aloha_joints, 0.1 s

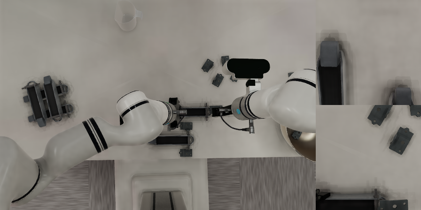R joints 52 84 -147 -79 -99 -66 -130, 284 -170 63, -10 11 -99, -1 -99 -11, 13. L joints -61 -115 141 58 113 55 31, 290 -47 22, 0 -31 -95, 100 1 0, 30. Camera 295 20 720, 3 0 -100, -2 -100 0
[-1.059, -2.008, 2.466, 1.015, 1.970, 0.959, 0.538, 0.48, 0.910, 1.463, -2.565, -1.378, -1.733, -1.148, -2.267, 0.20]

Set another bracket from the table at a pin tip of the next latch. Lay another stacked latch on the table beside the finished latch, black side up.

[-1.062, -2.007, 2.469, 1.016, 1.974, 0.960, 0.537, 0.00, 0.912, 1.466, -2.561, -1.374, -1.732, -1.149, -2.270, 0.11]
